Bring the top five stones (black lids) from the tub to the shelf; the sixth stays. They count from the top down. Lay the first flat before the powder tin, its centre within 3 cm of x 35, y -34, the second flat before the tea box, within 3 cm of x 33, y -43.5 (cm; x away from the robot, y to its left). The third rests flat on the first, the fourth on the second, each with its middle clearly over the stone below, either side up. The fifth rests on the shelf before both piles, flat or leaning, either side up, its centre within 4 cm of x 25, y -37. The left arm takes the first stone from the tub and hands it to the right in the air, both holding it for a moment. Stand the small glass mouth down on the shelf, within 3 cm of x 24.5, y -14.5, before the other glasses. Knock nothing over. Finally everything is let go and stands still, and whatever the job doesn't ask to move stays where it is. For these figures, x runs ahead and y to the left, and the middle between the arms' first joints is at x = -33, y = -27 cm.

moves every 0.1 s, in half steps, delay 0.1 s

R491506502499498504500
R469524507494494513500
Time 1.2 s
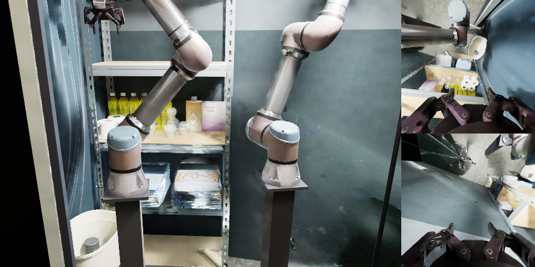C517 R657458655498584555401505488087 L406497588492588547401499485088

R440548513489490524500
R409570517484486533500
R394580514481484536500
R401572510485486531500
R427554505489490522500
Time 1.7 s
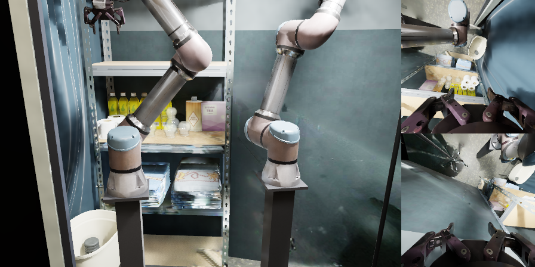C517 R647467657483586548402490482087 L406497588492588547401499485088

R453534503494494515500
R473518500496496507500
R485508500
R492502500
R494500498
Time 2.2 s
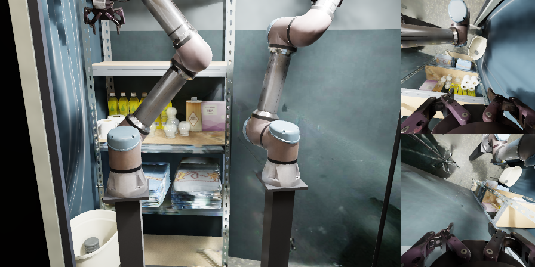C517 R641471658476586545403484480087 L406497588492588547401499485088

hold
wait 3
L497518503499506504500
L493536508498512508500
L487578517495526515500
L480614525493538523500
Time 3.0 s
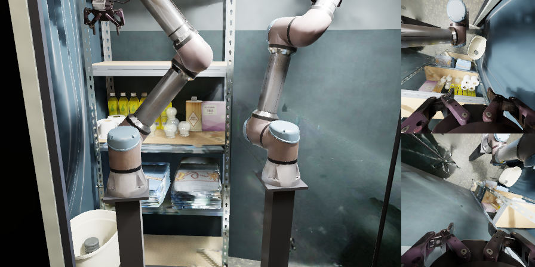C517 R641471658476586545403484480087 L405499588492588547401497489088

L471656535488552532500
L467688542487562538500
L462712549484570541500
L462726551483576543500
R485506495501500502500 L460732551482578545500
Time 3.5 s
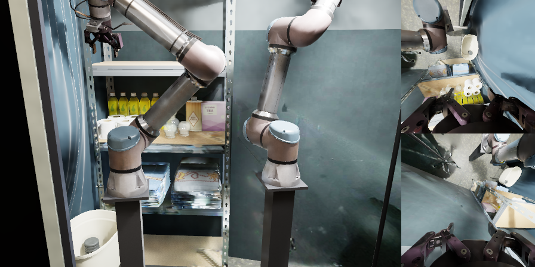C517 R641471658476586545403484480087 L400525594490589543404480519088

R467514490503498503500 L460736551483578543500
R429530481505494506500 L461736547481578542500
R393544472505490510500 L462738545482578540500
R353562462507488512500 L460738542480578540500
R321576457508486515500 L459740538480578538500
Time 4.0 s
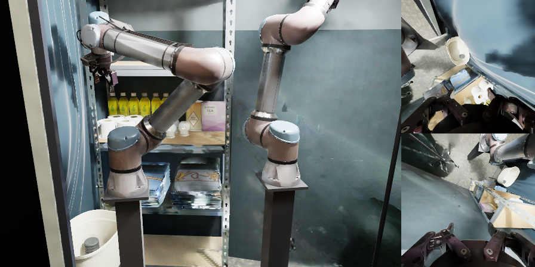C517 R632474655472585545405481477087 L393560601486591540426464557088

R302588456507486517500 L460740536478578537500
R290598454507486519500 L461740532479578535500
R287606457505488518500 L460740528479578535500
R285610457505490518500 L461740526478576533500
R289616460503494518500 L462740522478576531500
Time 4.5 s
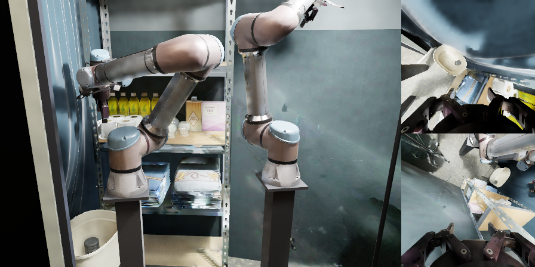C517 R601488649462580546408474469087 L386596607484592536463461584088

R291620460504496516500 L461740518478574531500
R294628463502498515500 L462740514479574529500
R298634465502500515500 L463740512479574529500
R303642466502504513500 L464738508479574527500
R308650466502508513500 L463738506479574527500
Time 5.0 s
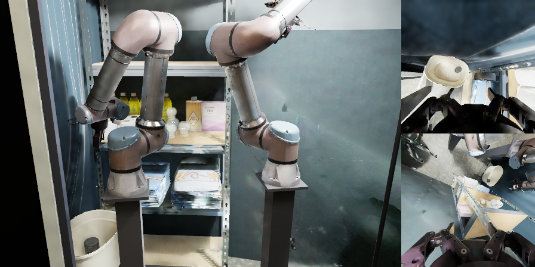C517 R570506643455576546411467468087 L378632610482593532504468595088

R315658468501512511500 L463740504478572525500
R323666470501514511500 L462740501478572525500
R332676475502518509500 L461742499478570525500
R341684480502522507500 L459742496480570523500
R351690489505526504500 L459742496480568523500
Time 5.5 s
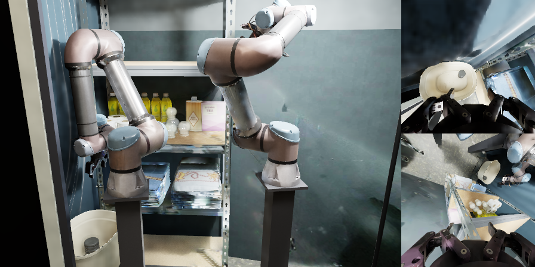C517 R544530640455574550411463474087 L372667611481594528542482589088

R359694496508530502500 L460740494481566521500
R366696508510532501500 L461736499482560518500
R370696517513534500500 L461730503483554516500
R366692531516534496500 L461722511486544512500
R362688542519534493500 L461716518488536511500
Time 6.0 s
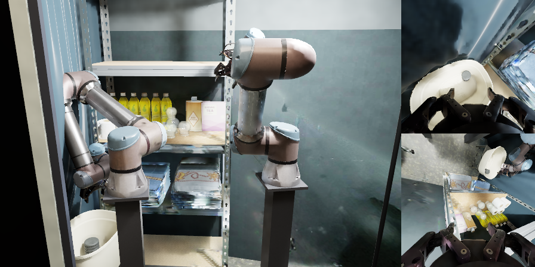C517 R524560642464572559407465487087 L365702611481595525569495572088

R350676553524530490500 L462706524491526508500
R343666564527526487500 L464700529494520505500
R331648577532520484500 L466692536497512503500
R324634587535516481500 L468686538498508501500
R317608604540510479500 L469678541
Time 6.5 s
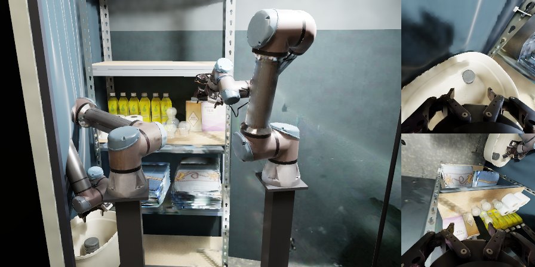C517 R501584652478566572404473495087 L359732616480595525577500564088

R315590618543504475500 L469672541
R318568635544498471500 L475644534
R324550650547494470500 L479618527
R343532654544490471500 L489580517
R362518653542490473500 L495550511
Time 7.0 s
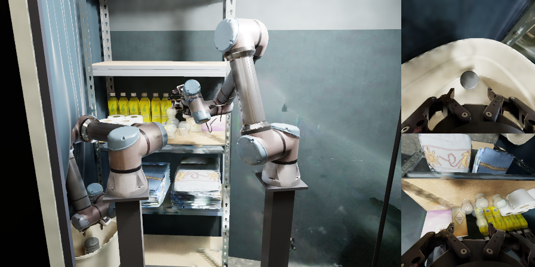C517 R474595672486550585401488491087 L354754621480595524578500563088

R395508627534490479500 L499528504
R421502604526492483500 L501516502
R450502569516494488500 L502508501
R471500541511496493500
R485502523505498497500
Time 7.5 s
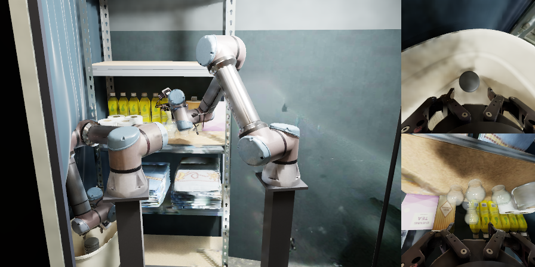C517 R461595689487539591401499486087 L354758622480595524578500563088

R494502513 L502498499
R498502506 L503496497
R499502504 L503496497
L502496499
L500496500
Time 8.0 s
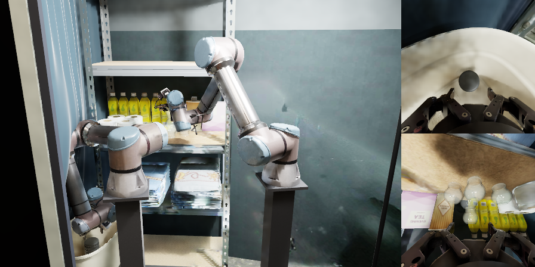C517 R460595690486538592401500485087 L355758621480595524578500563088

L498496501
L498496501
L498496501
L498496501
L498496501
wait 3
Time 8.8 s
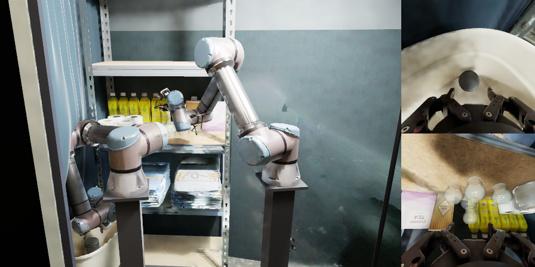C517 R460596690486538592401500485087 L354757621480595524578500563087

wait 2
R497504516 L494510505
R493510531 L489516509
R485522564 L480532519
R479532592 L474548526
R478538602 L473560527499502498500
R479540604 L470566531
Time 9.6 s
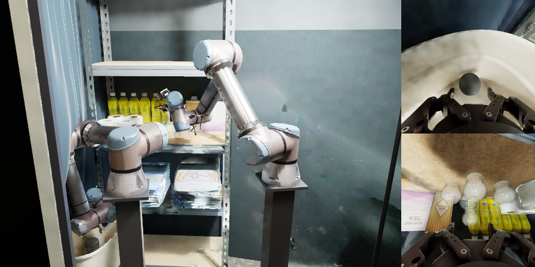C517 R458598698486537592401500485087 L351761624480595525578500563087

R483538599 L478568525
R485538594 L484566518
R488534582 L493558510
R489530572 L498550506
R493522550 L501536502
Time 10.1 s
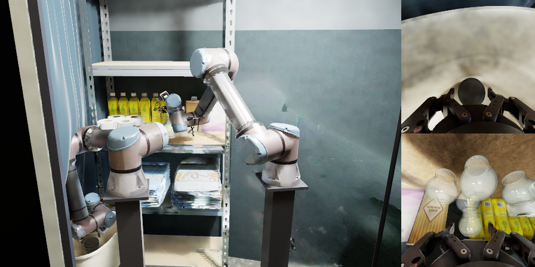C517 R455604712486537592401500485087 L348769627481595524578500562087

R496516534 L504526501
R498510520501500498460 L504518499498500499460
R498506512501500498460 L504512499498500499460
R498504506501500498460 L505508497498500499460
R499502502 L505506497
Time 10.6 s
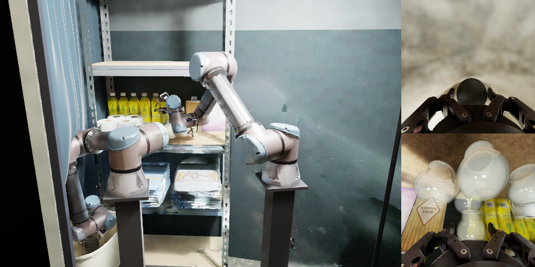C517 R455605716486537592401500485075 L348772628480595524578500562077

R500502500500500500460 L506496495499500498460
R500502500498500499460 L506486495501500498460
R501486498498500499460 L506468493501500498460
R502470494498500499460 L504450495
R501458475 L504426495
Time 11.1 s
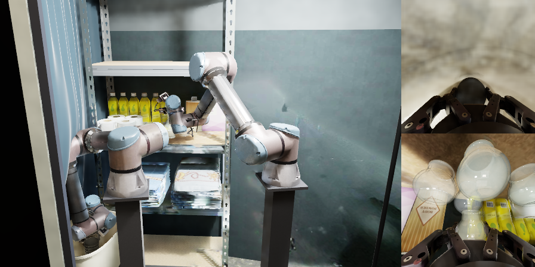C517 R455605717486538592401500485068 L349770627481595524578500562078

R501448456 L507410492
R500460415 L511388483
R498472380 L518372476
R498486347 L522358469
R498494324 L527350466
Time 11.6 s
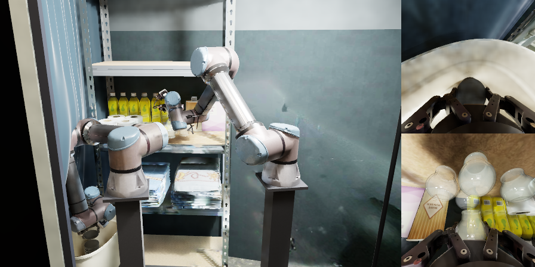C517 R455600706487538591401500485068 L350754625481595524578500562078

R499516322 L527352464
R500534327 L527356464
R500570360 L524374468
R501598392 L521390473
R503616428 L517414478
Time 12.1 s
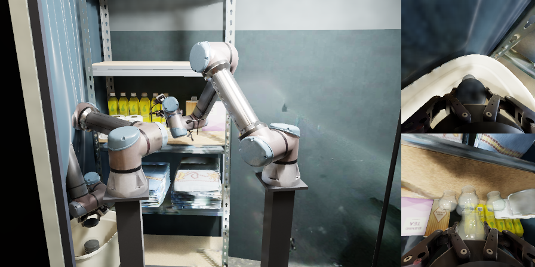C517 R454605682486538592401500485068 L354733620481595524578500562078

R503632455 L513434483
R502616473 L507458490
R501600484 L504474493
R501580490 L501486496
R499564496 L501494498
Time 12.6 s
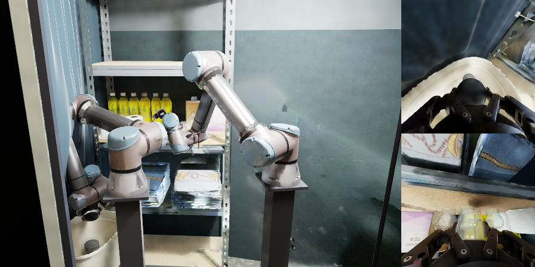C517 R455622676487538592401500485068 L356726618481595524578500562078

R499544498
R499528498
R499514498
R499506498
hold
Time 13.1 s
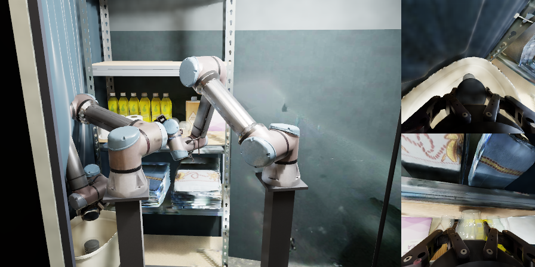C517 R455628676487538592401500485068 L356725618481595524578500562078

hold
hold
hold
R500498500500500500519 L510486503500504500490
R500500500500500500519 L521472506500506500490
R500500500500500500519 L544442513500516500490
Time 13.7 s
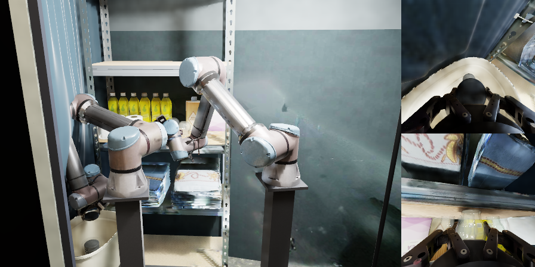C517 R455628676486538592401500485068 L356725618481595524579500562078

R500502500500500500519 L567416520498524499490
R502496486500500500518 L593382526498534499490
R505488470 L612358529498540499490
R510474438 L628340532500546500490
R514460410 L638332535500548500490
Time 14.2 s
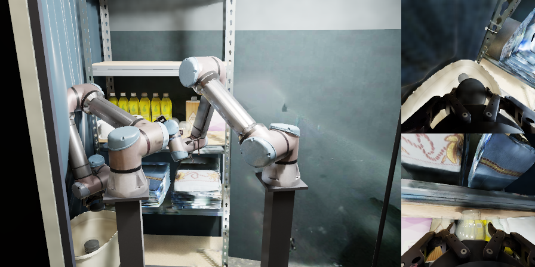C517 R455627674487538591401500485086 L368709621485595526587500549078

R520458385506492502500 L647328533500552500490
R525458368510486501500 L653330533500554500490
R527478368520470504500 L659332533500556500490
R530496373529458507500 L664336530500558500490
R532514378536442511500 L669342528500560500490
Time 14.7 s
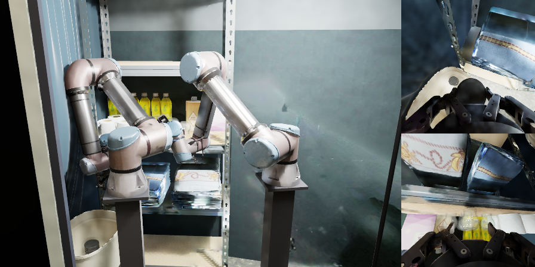C517 R458622656479533592402500478086 L389683627493595530597500524078

R534532381542432515500 L674346527498562499490
R539540378546424520500 L680354525498564499490
R540544372549418525500 L685358524498566499490
R539542376546420528500 L690364521500568500490
R538540380541424529500 L694368520500570500490
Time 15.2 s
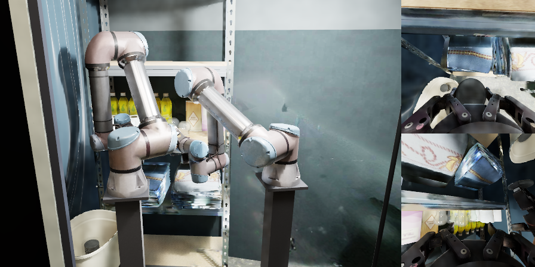C517 R462628639443509582418498443086 L416660632503595530600500491078

R532532399532438524500 L695372519500570500490
R527528418525452520500 L697374519500572500490
R519520443517468513500 L682384519500566500490
R512512466510482507500 L668392517500562500490
R508508481505490504500 L636414513500550500490
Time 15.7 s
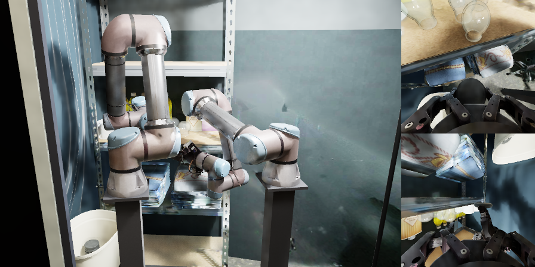C517 R466632627423491563436500423086 L444642635513595527590500457078

R505504491 L606432509500538500490
R503502497 L571454507500526500490
L543472502500516500490
L524484503500508500490
L512492502
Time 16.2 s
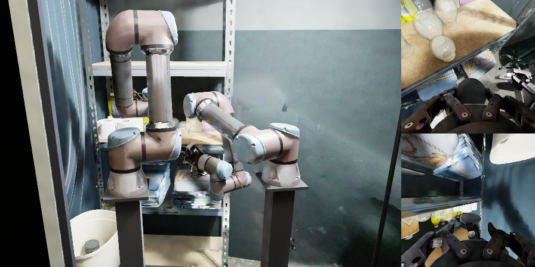C517 R467632626422489562438500422086 L456634636517595525582500443078

L506496502
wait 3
R489500509
R478498518
R456494535
R437486550
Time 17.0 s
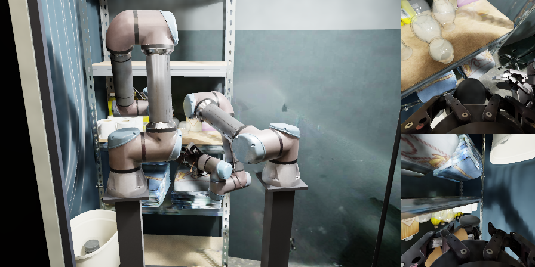C517 R466633627422490562438500422086 L457633636517595525582500442078

R431484555
R431484555
R440486547
R449488539
R462490528
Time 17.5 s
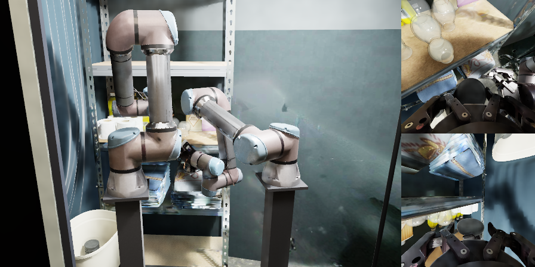C517 R456631635422490562438500422086 L457633636517595525582500442078

R476492518
R484492512500500500460
R489494507500500500460
R493494504502500501460
R496494501
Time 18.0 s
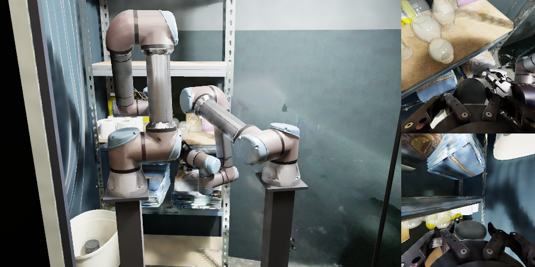C517 R454631637422491562438500422077 L457633636517595525582500442078

R496494499502500501460
R496494499502500501460
R498494499502500501460
R498494499
R496494499
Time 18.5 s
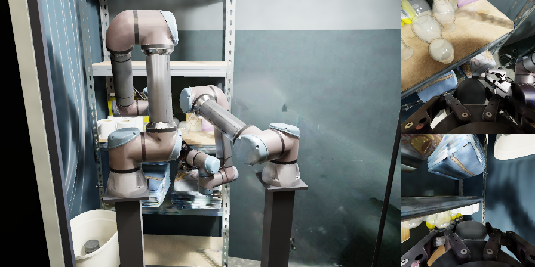C517 R454631637423490563437500422077 L457633636517595525582500442078

R496494499
R496494499
R496494499
R496494499
R496494499
R496494499
R498494499
R498494499
R498494499 L501500498500500500514
R498494499 L500500500500500500510
R498494499 L500500500500500500510
R498494499 L498500501500500500510
R498494499 L498482501500500500509
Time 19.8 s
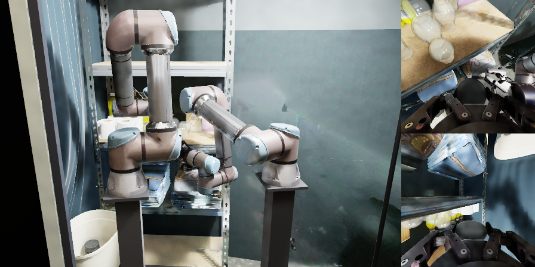C517 R453631637422490562437500422077 L457633636517595525582500442087

L498466501
L485444502500496500500
L471430500500492500500
L432442496500478500500
L397460490499464502500
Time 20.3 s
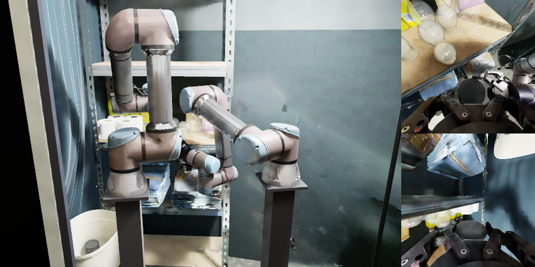C517 R453630637422490562438500422077 L455627636517595525583500444087

R517496507495504496490 L352488485499448502500
R532492512492508491490 L316512479498434501500
R573484528483516480490 L301548474498424499500
R609476541473524471490 L293576474500416500500
R650466557463534464490 L306614473500414500500
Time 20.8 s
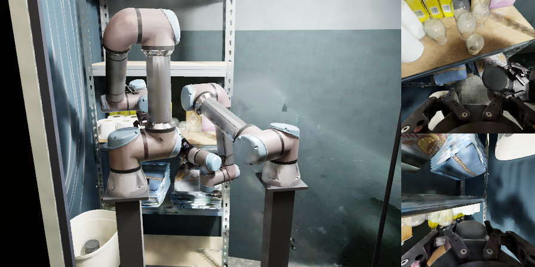C517 R458628639425496565434500424077 L431628634508596528596500472087

R680458568454540457490 L320644473500414500500
R691458586450544458490 L337666472502418501500
R691462601447546459490 L350680472502422501500
R666476621454546465490 L359688468502428501500
R643488637460544473490 L364694468500434500500
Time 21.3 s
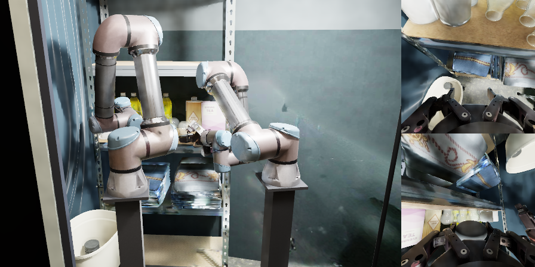C517 R486622655445529578418500442077 L403654630495595530598500518087

R608502647468538480490 L367696464500440500500
R581510656475534486490 L367698462499446502500
R558516661482530490490 L368698460499452502500
R543520663487528494490 L371698457499456502500
R535522663489526495490 L371700455498462499500
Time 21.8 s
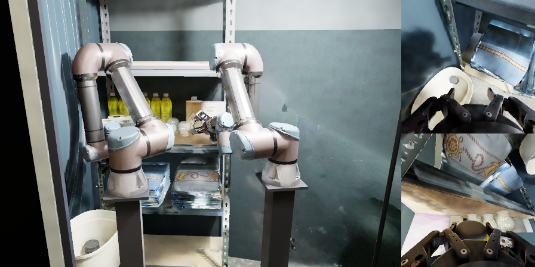C517 R498623675460542581410500456077 L385680626487595527591500542087

R529524661491526495490 L372700453498466499500
R518530649492522498490 L377700457498470499500
R508538634492518498490 L380700460498474499500
R498540610494512498490 L392700472498478499500
R493540588496506499490 L401700481498482499500
